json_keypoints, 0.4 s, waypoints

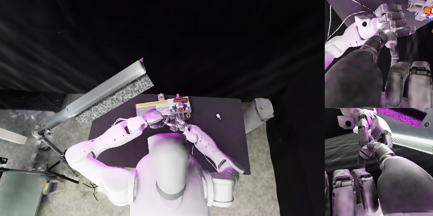R 384 11 214, -25 81 52, -74 -51 44, 18, tips -42 -82 196, -42 -109 197, -26 -79 97, -5 -80 91, 14 -85 82. L 381 18 229, 6 -55 -84, 79 -49 37, 17, tips -40 88 191, -40 115 192, -22 83 95, -3 85 90, 15 90 78. Camera 7 29 1301, 40 1 -91, 1 -100 -1
{"right": {"points": [414.3, -86.8, 151.4, 397.8, 20.7, 205.5, 369.7, 1.1, 222.4], "thumb": [-41.9, -81.9, 196.1], "index": [-41.8, -109.0, 196.7], "middle": [-25.5, -78.7, 97.0], "ring": [-4.5, -80.4, 90.8], "little": [14.0, -84.7, 81.8]}, "left": {"points": [374.2, 83.7, 329.6, 395.9, 9.1, 236.3, 366.4, 27.2, 222.4], "thumb": [-40.2, 88.2, 190.7], "index": [-40.1, 115.1, 191.5], "middle": [-22.2, 83.2, 95.4], "ring": [-3.1, 85.0, 89.7], "little": [15.4, 89.9, 78.1]}}

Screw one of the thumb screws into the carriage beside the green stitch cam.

{"right": {"points": [414.4, -86.8, 151.3, 391.3, 16.3, 209.1, 376.6, 6.0, 218.0]}, "left": {"points": [374.0, 83.7, 329.6, 404.1, 4.2, 240.2, 358.3, 32.2, 218.5], "thumb": [-40.4, 87.7, 191.0], "index": [-40.2, 115.3, 191.6], "middle": [-22.2, 83.3, 95.3]}}
